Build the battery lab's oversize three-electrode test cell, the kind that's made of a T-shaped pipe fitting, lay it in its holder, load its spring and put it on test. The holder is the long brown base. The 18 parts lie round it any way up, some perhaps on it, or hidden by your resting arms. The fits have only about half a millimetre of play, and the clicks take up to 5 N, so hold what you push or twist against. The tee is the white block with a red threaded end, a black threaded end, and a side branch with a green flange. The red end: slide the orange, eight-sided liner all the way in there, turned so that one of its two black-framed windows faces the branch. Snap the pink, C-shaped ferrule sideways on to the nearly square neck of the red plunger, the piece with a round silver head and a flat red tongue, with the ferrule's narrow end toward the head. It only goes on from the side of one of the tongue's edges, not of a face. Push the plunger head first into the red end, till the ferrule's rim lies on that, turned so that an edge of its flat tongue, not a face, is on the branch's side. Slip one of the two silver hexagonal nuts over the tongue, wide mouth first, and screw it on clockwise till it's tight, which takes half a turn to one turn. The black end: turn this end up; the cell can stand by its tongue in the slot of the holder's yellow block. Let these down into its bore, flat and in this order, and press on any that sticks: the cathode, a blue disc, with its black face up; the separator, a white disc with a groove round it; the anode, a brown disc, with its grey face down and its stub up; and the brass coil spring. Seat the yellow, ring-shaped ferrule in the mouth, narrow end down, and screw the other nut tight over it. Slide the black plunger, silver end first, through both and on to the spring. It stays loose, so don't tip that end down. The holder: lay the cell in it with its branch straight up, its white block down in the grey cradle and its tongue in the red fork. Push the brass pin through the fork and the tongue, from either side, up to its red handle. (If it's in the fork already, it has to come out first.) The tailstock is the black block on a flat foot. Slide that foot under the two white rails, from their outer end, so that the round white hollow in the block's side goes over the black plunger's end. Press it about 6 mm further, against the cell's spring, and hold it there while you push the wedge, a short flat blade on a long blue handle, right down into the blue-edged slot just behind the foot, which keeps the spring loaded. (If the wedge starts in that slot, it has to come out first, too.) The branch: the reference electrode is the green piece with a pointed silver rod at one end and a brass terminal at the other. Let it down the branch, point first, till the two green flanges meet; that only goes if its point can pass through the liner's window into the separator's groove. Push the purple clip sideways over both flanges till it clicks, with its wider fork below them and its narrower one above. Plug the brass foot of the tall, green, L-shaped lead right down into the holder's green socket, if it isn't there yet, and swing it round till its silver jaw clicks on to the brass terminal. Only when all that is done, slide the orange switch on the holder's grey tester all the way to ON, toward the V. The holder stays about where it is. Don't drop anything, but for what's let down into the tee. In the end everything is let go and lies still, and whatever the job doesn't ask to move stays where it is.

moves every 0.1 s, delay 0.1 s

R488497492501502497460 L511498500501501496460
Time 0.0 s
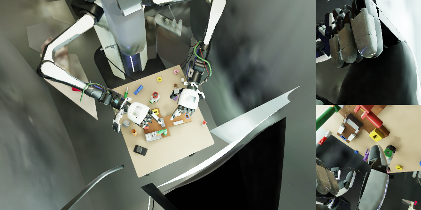C574 R491832327570564532431550552094 L520829340411545490497472404094

R474493482501505494460 L523496500502502492460
R465492475500507494468 L531494499503501490469
R461492469499508496484 L532493497502499490485
R461493470498506496494 L527494497501499492495
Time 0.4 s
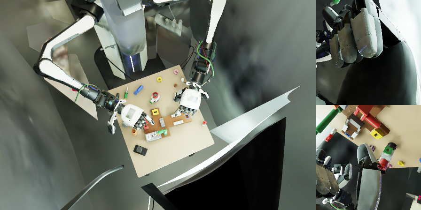C574 R485830323577556532437554556056 L525829341416553496490477403055

R461493471498505496500 L523494498501500493500
R473496479497504499500 L516496498500500495500
R473495479496503500500 L516495498500499496500
R470492478497502497500 L516496499501500496500
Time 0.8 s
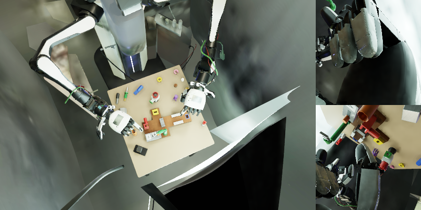C574 R473828316581552528443558559053 L531828341420560498487479403053

R466492476497502497500 L518496498500500495500
R462491472495502499500 L520495498500499494500
R462491472494500500500 L519495499501500494500
R464491473494500500500 L518495498501500494500
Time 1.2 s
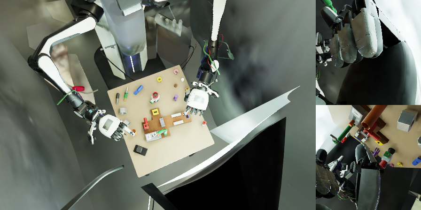C574 R463825309584547528446562558053 L536828341424565501483483403053

R476494480496501501500 L521494498500500493500
R488497490497501502500 L524494498500500493500
R496499496 L526493498501501492500
R498500498 L527493498501501492500
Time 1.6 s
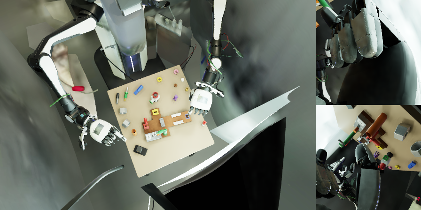C574 R456823304584549525446564555053 L543827341431572505480487403053

R498499497 L529491497501502490500
R498499498 L529492498502502490500
R498499498 L522493498501501493500
R499499499 L517494498501501495500
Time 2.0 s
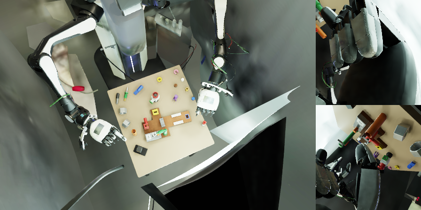C574 R456823304583549525446564555053 L553825341441580509477493403053

L515496499501501495500
L513496499501501496500
L512497499501501496500
L510497499501500497500
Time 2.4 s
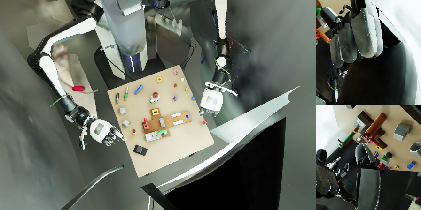C574 R456823304583549525446564555053 L559824341447584511474497403053

L508497499500500498500
L508497499500501497500
L509498500501501497500
L508498499
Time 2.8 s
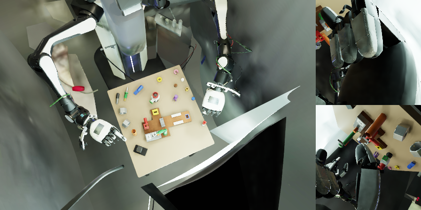C574 R456823304583549525446564555053 L561823342450586513473499404053

L505498499
L503498499
hold
hold
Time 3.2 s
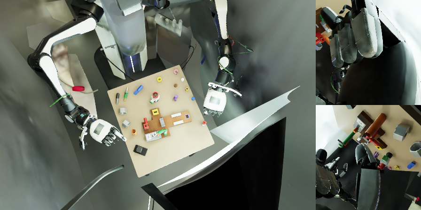C574 R456823304583549525446564555053 L563823341451586513473500404053

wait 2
R503504502502504504485 L489492504496496503491
R506507504505509509485 L476484508492494508491
R507504507505507507490 L478485509492496507494
R508502509505506506500 L479488511493494507500
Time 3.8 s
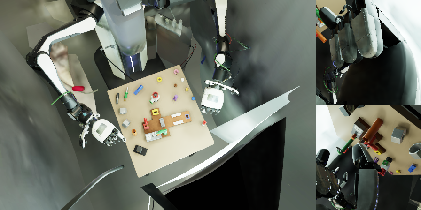C574 R456826304581556521445558560041 L557819342446584506477492403046

R507503507505509508500 L475488512492492509500
R506502506505508507500 L478491511494494508500
R508502509506506506500 L475494512496494509500
R508504508505508508500 L471494512495493510500
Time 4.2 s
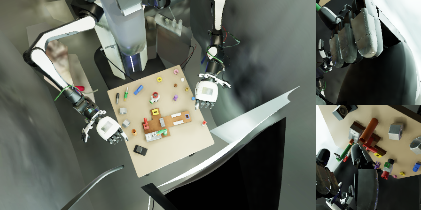C574 R458828305576564515446548569039 L547815345436576494487482403045

R508502508505506506500 L475495511495494508500
R510502510505504504500 L472499512497495509500
R508503507504506505500 L468502513498494511500
R508502507504505504500 L471503512498494510500
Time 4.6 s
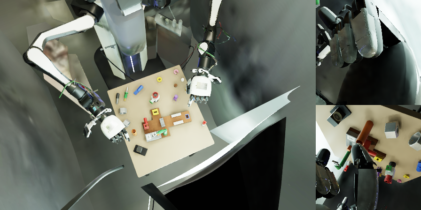C574 R459829306569572510449539577039 L537813348427566484499475403045

R510501508504504503500 L470507512499495510500
R510503508504504504500 L468509512500495511500
R510502507504504503500 L470510512501496509500
R511502507504504503500 L468514512502496510500
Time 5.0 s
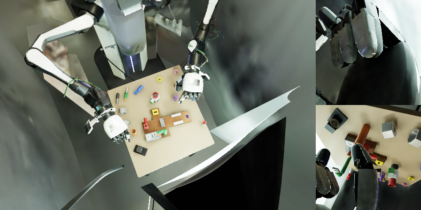C574 R460831307564577507453532582039 L525815352419554477511475404045

R510502507504504504500 L466517511503496512500
R511502507503504503500 L467518511503497511500
R512502507503505503500 L467520511504498511500
R511504507504506505500 L467523511505497512500
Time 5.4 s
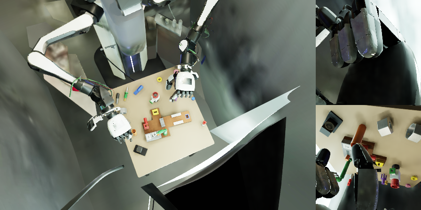C574 R461832309558581506457525587039 L514820356413541473520480404045

R512504507504506505500 L468523511505497511500
R514503507504507506500 L468525511505498511500
R515504507505507507500 L468527511505497512500
R516503507504507505500 L471526510505497511500
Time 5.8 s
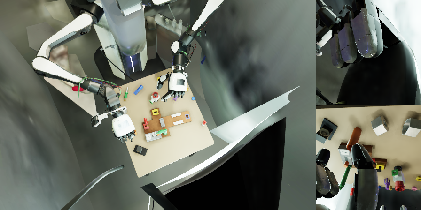C574 R463835311549587505464516592039 L504828359409529469528489405045

R515503506503507505500 L478526508504498509500
R512504506503506506500 L486524506503499506500
R511504505503505505500 L492522504503499503500
R510503504503504504500 L495518503503498503500
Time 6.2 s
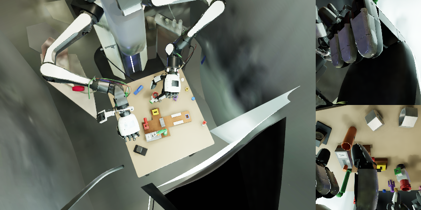C574 R466836313541591504471508595039 L496837362407520468532497405045

R507502502502503503500 L496512502
R506504502501502502500 L498507501
R504506502501502502500 L499502500
R503508502501502502500
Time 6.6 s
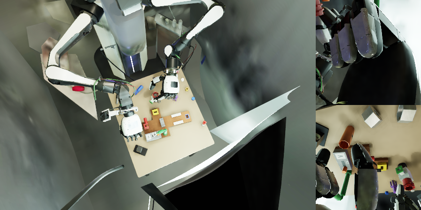C574 R468837314538592505475505597039 L495841363407519467533499406045

R502509502501502502500
R502509502502502503500
R502508502502502503500
R503505502
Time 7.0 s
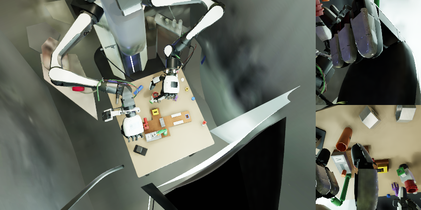C574 R468840314535594505478503597039 L495841362407518467534499406045

R502503501
hold
hold
hold
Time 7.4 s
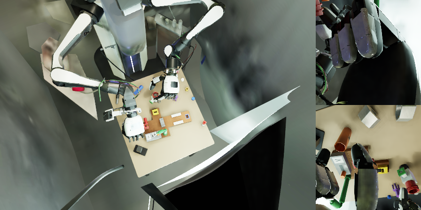C574 R469841315534594506478502598039 L495841362407518467534499406045

hold
R501506499 L503506499
R501510499499499500500 L506510498499501500500
R501511499 L507513498
R501507500 L506509499
R501506499 L503506500
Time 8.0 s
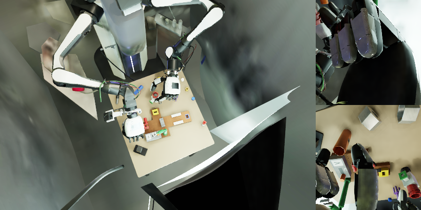C574 R469844314534594505478502598039 L497844362407518467533498406045

R501506499 L502505500
R501508500 L503506500
R501507500 L503505500
R501507500 L502503500
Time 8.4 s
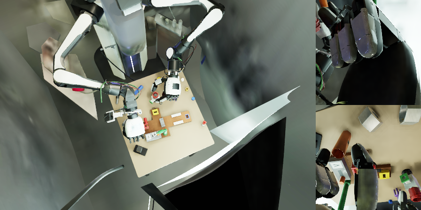C574 R469846314534594505478503598039 L497846362407518467533499406045

R501506500
R501504500500500500473 L500500500500500500471
R501501500500500500473 L500500500500500500471
R501500499500499500482 L500500500500500500481
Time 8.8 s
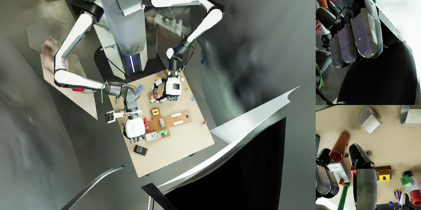C574 R470848314534594505478502598025 L498846362407518467533499406032

R500500499500499500494 L500500500500500500490
R500500500500500500494 L500500500500500500490
R500499500500500500494 L500500500500500500490
hold
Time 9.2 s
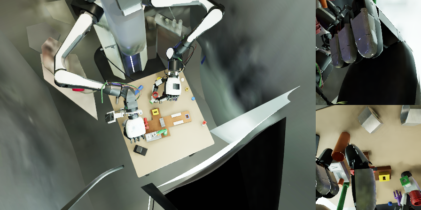C574 R470849314534594506477502597020 L498846362407517467533499406028

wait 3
R500487501500500499490 L501500500
R500474503499499499490 L501500499
R501473504497494493490
R501479506496490488490
R497485509496487488490
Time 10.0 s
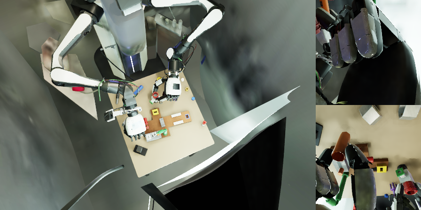C574 R472841316539592506472506596020 L498846362407517467533499406028

R494487511496487489490
R493486512497486491490
R493485512498486492490
R494483512499485492490 L499487499
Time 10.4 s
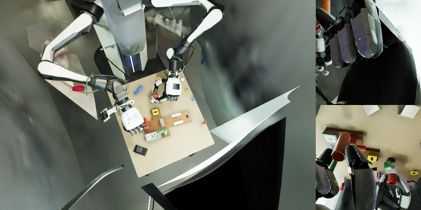C574 R473835320553584511456516588020 L498846362407517467533499406028

R494483512499484493490 L497474499500501499490
R494482513499484494490 L493469497502508499490
R494482513500484495490 L491472495504514499490
R495481514501483496490 L492478494504516499490
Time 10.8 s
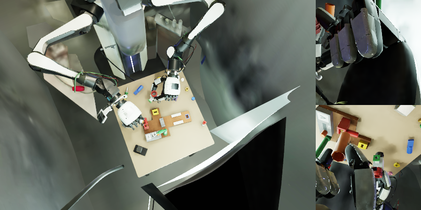C574 R474828326558578523439523576020 L495840362405521475525502403028

R496479514501483498490 L493481493504516499490
R497477514502483499490 L493484492503517499490
R500474515503483499490 L491485492503517500490
R501471517503483501490 L491488493503517500490
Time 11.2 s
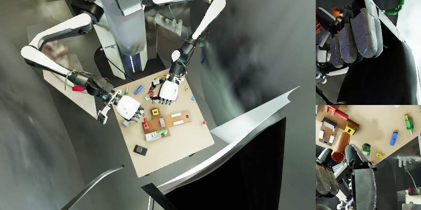C574 R474821334552575541422523559020 L492834360403524500502508400028

R502469519503484504490 L488489493503518501490
R501468518498486509490 L488491494503517501490
R505466519497487510490 L489493494503517501490
R507474516497490507490 L491494496502512501490
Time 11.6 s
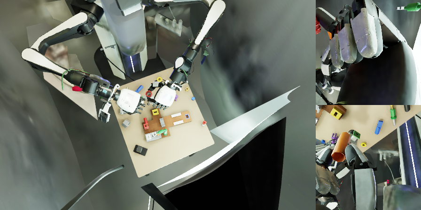C574 R473810341537577552411514543020 L489831358406525523480512403028

R508476517495493509490 L489493495502512503490
R506477518493496513490 L489494496503515502490
R506482514493496509490 L491496497502511502490
R508497513495496505490 L491496496502511502490
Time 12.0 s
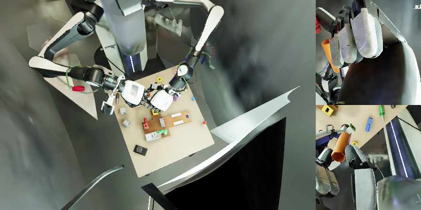C574 R474802346523583550407503537020 L487829357411523540463515408028

R506510510497498504490 L490496497503513502490
R502513507498499504490 L491496496502512501490
R501507504 L488495496502513502490
R501502502 L488495496502515502490
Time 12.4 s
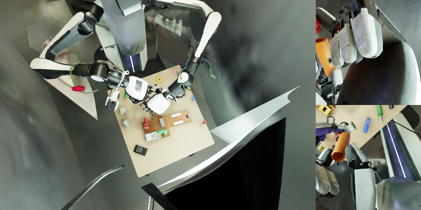C574 R476804350518586548407500535020 L485828356418520553449517416028

L489496496501511502490
L489497496502511502490
L489497498503513502490
L489497497502512502490
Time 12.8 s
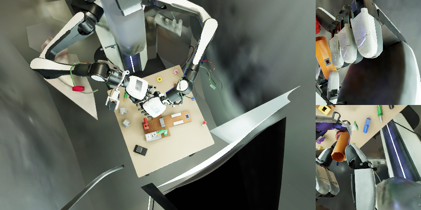C574 R476805350517586548406500535020 L483827355426518565438518424028

L488497496502512503490
L488498497502514503490
L489499497502512503490
L491498498502507502490
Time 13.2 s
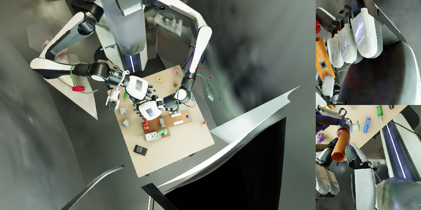C574 R476805350517586547406500535020 L480828354439515578424518437028

L494498499501502501490
L496498500
L498498501
L498498501
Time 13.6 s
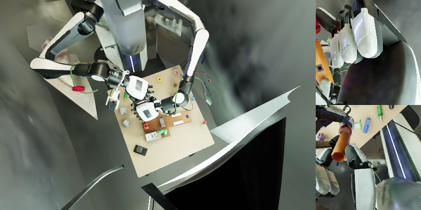C574 R476805350517586547406500535020 L479828353442513581421518441028

L498498500
L499498500
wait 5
R499502500
R499504500499499499490
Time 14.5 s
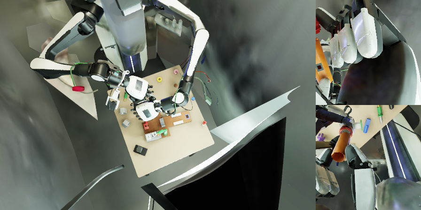C574 R476805350517586547406500535020 L478827354442513581421518441028

R498504500
R498505501499500499490
R499505501
R499505501
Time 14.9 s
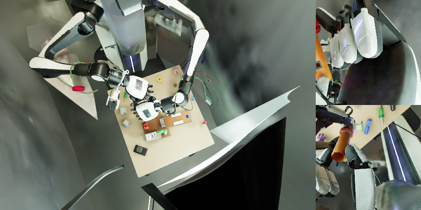C574 R476806350518587546406501533020 L478827354442513581421518441028

R500504500
R500504500
R500505500499497500490
R499506500500493499490
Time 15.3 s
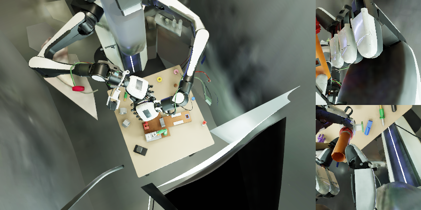C574 R477807350518588545405502532020 L479827353442514580422518441028

R499506501502503500490
R498506501503514502490 L498498500
R498507502499503502490 L498497500
R497507502498491502490 L498497501
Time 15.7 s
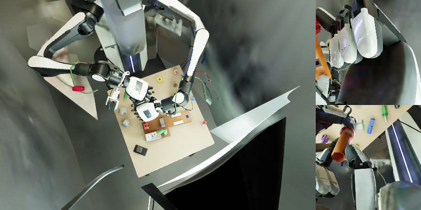C574 R477808350523586546408504539020 L479828353442515580422519440028

R497509501501495501490 L498496501
R497511501503502502490 L498496500
R500500500500500500490 L497495499
R500500500500500500490 L496495500
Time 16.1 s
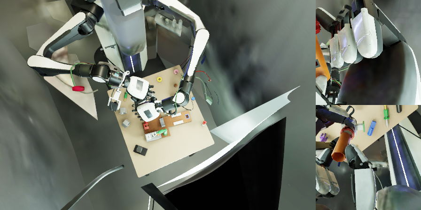C574 R478809350521587544405506532020 L480829353442516580422519440028

R499502499 L497495500
R498503500 L497497500
R497497500 L498498500
R497490498 L498498500
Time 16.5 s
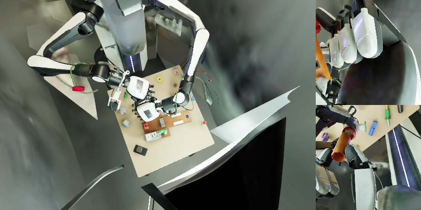C574 R479808350522587544406507532020 L480828353442515580422519440028

R498492499
R499497499 L501503500
L503507501
L503507501
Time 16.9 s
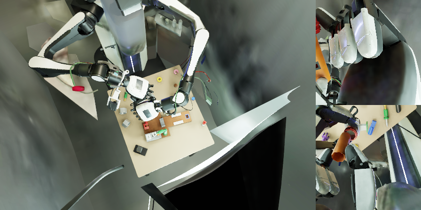C574 R478806349521587544406506532020 L478826353441512580422517440028

L503506500
L504505500
L503505500
L503504500
L503504500
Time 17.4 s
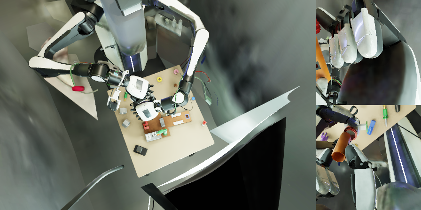C574 R478806350520587545406505532020 L478826353442512580422517440028

L503503500
L502502500
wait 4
R498498500
R497497500500500501490
